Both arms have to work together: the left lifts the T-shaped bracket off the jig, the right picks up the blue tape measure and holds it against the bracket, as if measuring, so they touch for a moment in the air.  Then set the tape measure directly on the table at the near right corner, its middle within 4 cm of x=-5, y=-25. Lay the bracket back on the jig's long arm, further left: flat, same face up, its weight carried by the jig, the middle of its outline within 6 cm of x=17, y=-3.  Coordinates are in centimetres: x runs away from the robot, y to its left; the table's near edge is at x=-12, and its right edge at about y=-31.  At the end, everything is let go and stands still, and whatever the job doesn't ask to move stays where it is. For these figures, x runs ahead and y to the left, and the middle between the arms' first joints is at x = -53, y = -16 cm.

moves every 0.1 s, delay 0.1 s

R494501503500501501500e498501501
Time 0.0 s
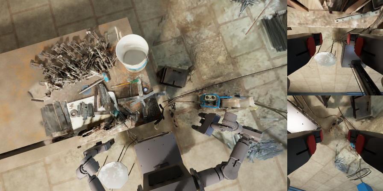C585 R633827220500600501553499585106e685759210 L420829171501600497596500527106e394765133

R477504513501505504500e493502504 L500498502
R453507526501510508500e484504507 L501498502
R433510539502515511500e475506511 L501499502
R421513551504518511500e468506512 L500499502
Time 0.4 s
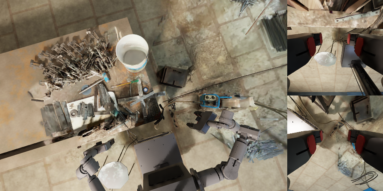C585 R619829227492600503561503579106e680760212 L420829171501600497596500527106e394765133

R416516562505520511500e461506513
R415519572507521511500e457506511
R420522578509522509500e455505509
R428522582511520507500e452503507
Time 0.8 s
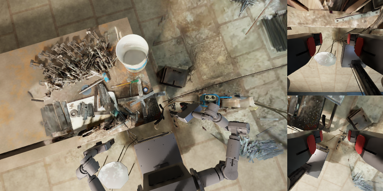C585 R583836253479596515581509558106e664762217 L420829171501600497596500528106e394765133

R438520582514517505500e452502504
R447516579516515504500e455501501
R455510572517511503500e458500499
R463503564517508502500e463499497
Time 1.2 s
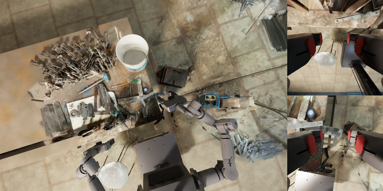C585 R557844285477589539592506539106e645762218 L420829171501600497596500527106e394765133

R471498551515505501500e468499496
R479496537511503500500e476499496
R489497523507502500500e486499498
R498499511e496500499
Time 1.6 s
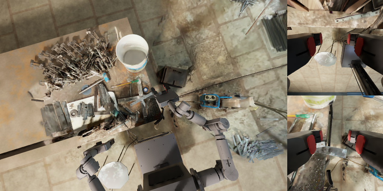C585 R545843303479580557594501534106e633762217 L420829171501600497596500527106e394765133

R504501505
R505502503
R505502503
R505501503
R505501503
R505502503
R505502503
R505502503
R505502503
R504501503
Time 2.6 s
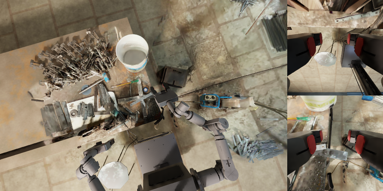C585 R544842305479579558594501533106e632762217 L420829171501600497596500527106e394765133

R503501502
R502501501
R502500501
R502500501
R502501501
R502501501
R501500502
R501500501
hold
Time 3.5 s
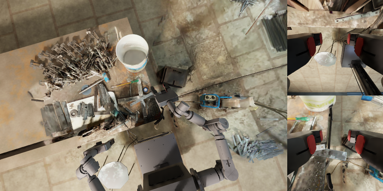C585 R544842305479578558594501533106e632762217 L420829171501600497596500527106e394764133

R502501501
R502501502
R502501501
hold
L506499502
L511498504501500500500
L513498505502500501500e495486499
L514498505502501501500e492482497
L513497505
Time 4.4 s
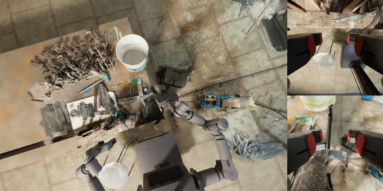C585 R545842305479578558594501533106e632762217 L425829173500600499596500527106e394762134

L513497505502500500500
L513497505e500492502
L509499504e498490500
L509498504501501500500
